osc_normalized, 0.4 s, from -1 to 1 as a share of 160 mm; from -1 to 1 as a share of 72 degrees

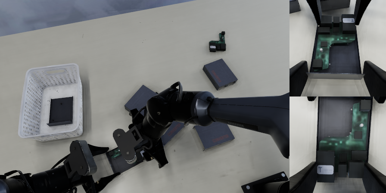R 215 -7 28, -8 26 -96, 97 24 -1, 56. L 195 87 28, 18 -79 -59, -97 -23 2, 69. Camera 66 21 620, 45 -12 -88, -25 -97 0

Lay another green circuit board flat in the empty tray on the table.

[0.000, -0.001, -0.022, 0.000, 0.000, 0.000, 0.09, 0.000, 0.001, -0.002, 0.001, 0.002, 0.001, -0.19]
